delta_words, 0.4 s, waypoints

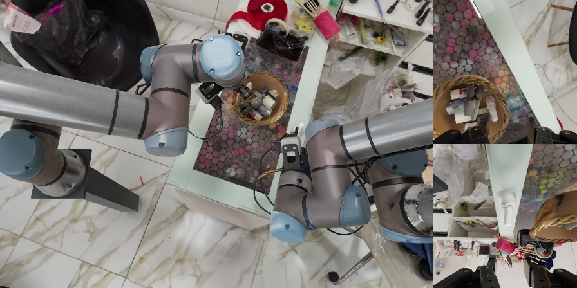R 251 745 289, 32 39 86, -94 2 34, 38. L 54 706 433, 14 91 40, -66 -21 72, 50. Camera 897, 1 95 33, 100 -1 0

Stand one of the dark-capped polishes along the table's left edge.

R right 0 close 1 L right 87 down 58 near 15 cw 3 tipleft 1 close 1
